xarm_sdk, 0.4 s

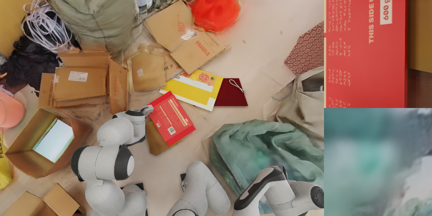R -74 -521 308, 0 1 -100, -97 24 0, 78. L 481 8 86, 21 -62 -75, -24 71 -66, 61. Camera 138 -20 1269, 30 -6 -95, -21 -98 0
right.set_servo_cartesian([-73.5, -520.8, 307.9, 179.8, 0.3, -103.6])
right.set_gripper_position(850)
left.set_servo_cartesian([480.9, 7.7, 85.8, -138.8, 0.1, -161.1])
left.set_gripper_position(660)

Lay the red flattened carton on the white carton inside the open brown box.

left.set_servo_cartesian([489.5, -15.3, 49.9, -138.9, 0.3, -161.1])
left.set_gripper_position(682)
